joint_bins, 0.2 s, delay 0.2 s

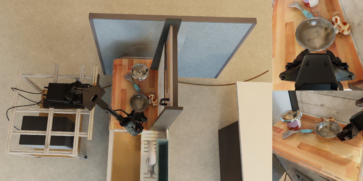R joints -31 28 10 37 78 -130, 320 -72 49, 1 67 -75, 99 -9 -7, 35. Camera 333 -344 1420, -2 28 -96, 100 10 0

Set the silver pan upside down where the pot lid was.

131 118 130 120 137 162 171
